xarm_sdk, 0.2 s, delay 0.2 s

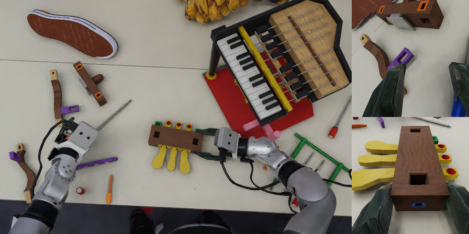R 309 -24 27, 19 93 -33, 98 -20 1, 50. L 356 284 54, 84 -7 -53, -40 -74 -53, 44. Camera 87 38 933, 31 0 -95, -2 -100 0
right.set_servo_cartesian([309.0, -24.4, 27.4, 178.6, -70.8, 79.9])
right.set_gripper_position(520)
left.set_servo_cartesian([356.3, 283.9, 54.4, -135.0, -40.9, -61.6])
left.set_gripper_position(452)

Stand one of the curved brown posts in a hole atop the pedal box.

right.set_gripper_position(66)
left.set_servo_cartesian([357.2, 310.8, 53.6, -151.5, -46.3, -35.1])
left.set_gripper_position(460)
